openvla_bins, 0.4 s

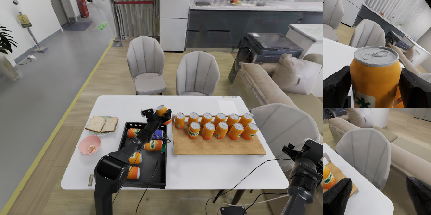R 617 201 660, 67 -11 73, 68 50 -54, 83. L 11 30 903, 43 -51 74, 81 -15 -57, 66. Camera 895, 1 -70 -71

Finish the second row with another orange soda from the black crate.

128 128 128 128 128 128 253 159 158 138 150 116 174 75
